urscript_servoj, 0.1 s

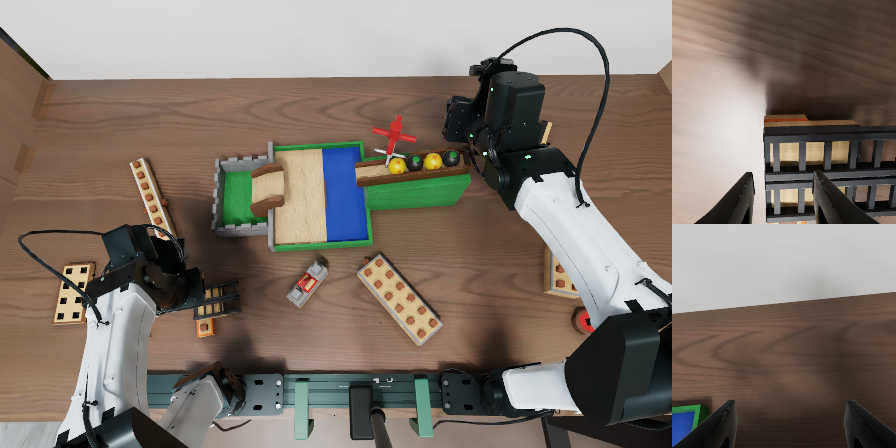R joints 10 95 73 -10 4 12, 491 -184 243, 84 6 -53, -1 -99 -14, 49. L joints 25 70 37 -48 2 15, 187 334 78, 16 3 -99, 19 -98 0, 29. Camera 60 37 806, 34 2 -94, 0 -100 -2
servoj([0.1698, 1.6501, 1.2664, -0.1812, 0.0646, 0.2057]) # right
rq_move(116) # right
servoj([0.4373, 1.2209, 0.6396, -0.8304, 0.0328, 0.2680]) # left
rq_move(174) # left

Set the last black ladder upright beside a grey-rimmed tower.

servoj([0.0970, 1.7059, 1.2834, -0.0754, 0.0780, 0.1014]) # right
rq_move(114) # right
rq_move(177) # left
